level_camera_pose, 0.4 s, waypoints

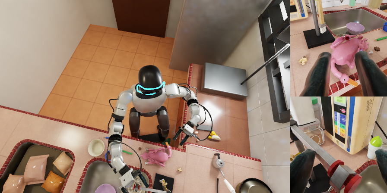R -29 780 -116, 60 19 -78, -79 1 -61, 73. L 195 878 123, -62 27 -74, -77 -2 64, 29. Camera 1127, 0 90 43, 100 0 0
R493695221560519422421501439073 L549719281438527426423498564029

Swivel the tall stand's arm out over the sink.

R492690224560519422421501439073 L549720281438527426423498564030
